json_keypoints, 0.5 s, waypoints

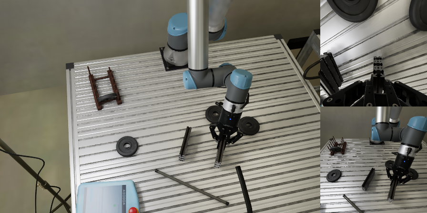R 557 33 53, 43 -25 -87, 49 87 -1, 22. Camera 997 -316 1126, -53 12 -84, 22 98 0
{"arm": {"points": [504.4, 63.6, 156.5, 546.3, 15.3, 52.8, 566.8, 51.5, 52.6]}}

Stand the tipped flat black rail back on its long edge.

{"arm": {"points": [502.5, 64.5, 142.8, 547.6, 21.8, 39.1, 562.0, 47.8, 38.9]}}
